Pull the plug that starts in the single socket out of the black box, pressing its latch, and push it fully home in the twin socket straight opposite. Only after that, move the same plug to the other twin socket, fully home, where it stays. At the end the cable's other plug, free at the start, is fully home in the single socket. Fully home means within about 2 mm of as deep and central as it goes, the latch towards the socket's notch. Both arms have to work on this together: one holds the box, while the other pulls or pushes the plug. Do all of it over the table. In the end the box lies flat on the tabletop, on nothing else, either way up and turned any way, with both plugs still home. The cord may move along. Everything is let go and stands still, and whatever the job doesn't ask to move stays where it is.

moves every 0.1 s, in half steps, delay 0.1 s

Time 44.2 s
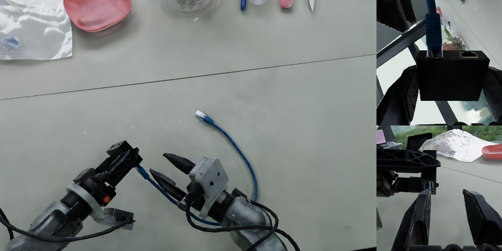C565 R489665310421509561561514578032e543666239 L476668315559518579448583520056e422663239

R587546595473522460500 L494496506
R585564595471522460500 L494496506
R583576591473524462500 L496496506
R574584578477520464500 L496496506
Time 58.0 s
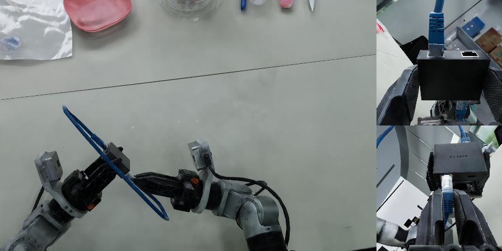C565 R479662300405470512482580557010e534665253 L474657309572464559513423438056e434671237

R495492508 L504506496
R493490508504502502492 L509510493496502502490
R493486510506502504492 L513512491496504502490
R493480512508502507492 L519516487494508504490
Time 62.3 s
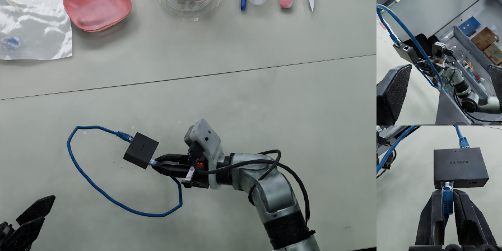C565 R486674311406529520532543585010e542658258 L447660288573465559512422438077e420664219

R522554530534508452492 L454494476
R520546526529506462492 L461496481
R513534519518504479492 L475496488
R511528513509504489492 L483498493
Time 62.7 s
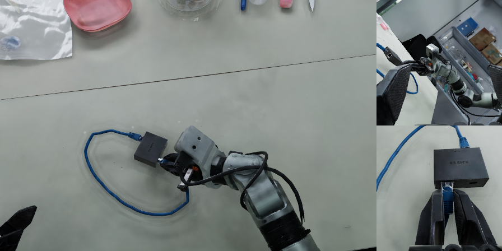C565 R489684315420551531543512590010e543657258 L439660284573464559511422438077e418661216

R507520509504504496492 L488498497
R506514504 L490498499
R506508504 L490498499
R506504506 L490498499
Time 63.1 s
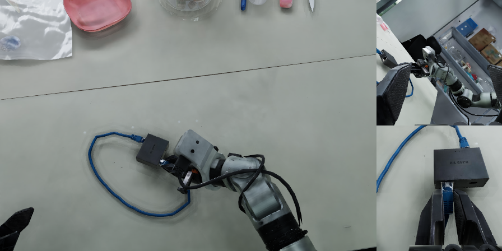C565 R490687316421552533543509590010e542658258 L439660283572464559511422438077e417661216

R504500506 L490498499
R504500504 L490498499
R502498504502502500522 L490498499
R502498504502502500522 L490498499
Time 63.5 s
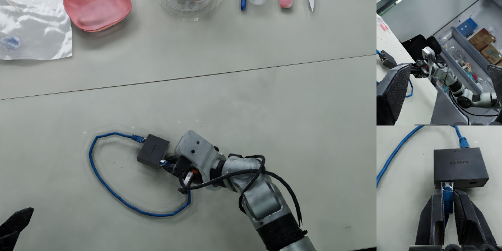C565 R490688316421552533544509590012e542658258 L439659283572464559511422438077e417661216

R504498504502502500516 L492500499
R504500504 L496500500
R504500504
R504500504
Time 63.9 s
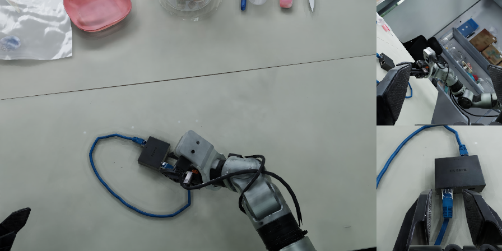C565 R490688316421552533543509590030e542658258 L438659283572464559512422438077e417660216

R504500504
R506494504
R508488503
R518470501
R528454500
R540436495
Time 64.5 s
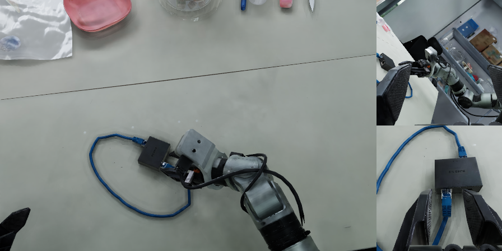C565 R491685316422553533543508590030e544657258 L438659283572464560512422438077e417660216

R549428492
R559424490
R559424490
R549440494
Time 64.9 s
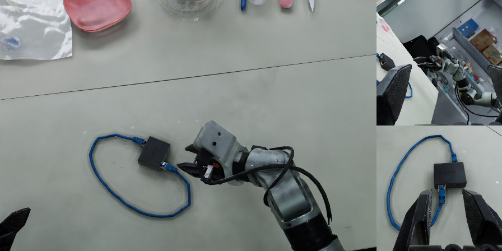C565 R499673314422553533543508590030e550652256 L438659283572464560512422438077e417660216

R536454497
R522474500
R516486503
R510494505
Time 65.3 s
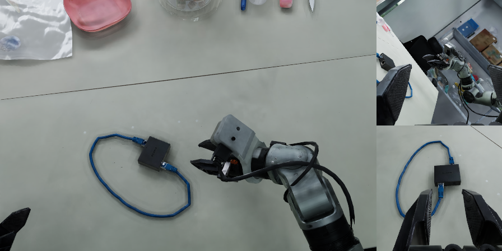C565 R504667313421552533543508590030e554649255 L438659283572464560512422438077e417660216

R510498505
R510498505
R510496507
R510496507
R510496507
R510496507
R510496507
R510496507
R510496507
R510496507
R510498505
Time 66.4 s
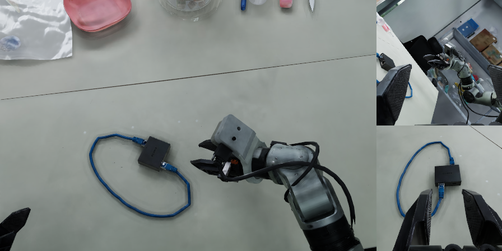C565 R504667312421552533543508590030e554649255 L438659283572464560512422438077e417660216

R508500505
R504500502
hold
hold
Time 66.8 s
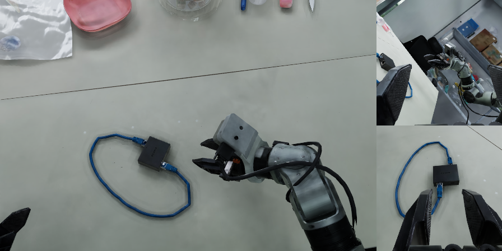C565 R505666313421552534544508590030e554649255 L438659283572464560512422438077e417660216

hold
hold
hold
hold
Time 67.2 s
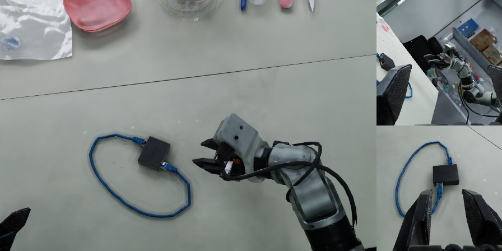C565 R505666313421552534544508589030e554649255 L438659283572464560512422438077e417660216

hold
hold
hold
hold
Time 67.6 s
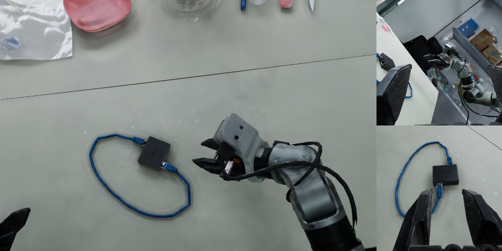C565 R505666313421552534544508589030e554649255 L438659283572464560512422438077e417660216

hold
hold
hold
hold
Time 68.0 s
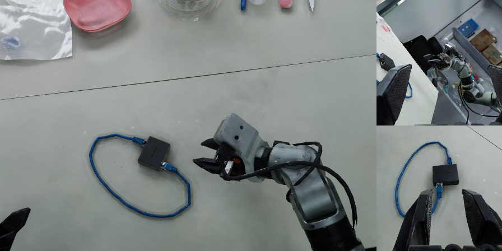C565 R505666313421552534544508589030e554649255 L438659283572464560512422438077e417660216

done
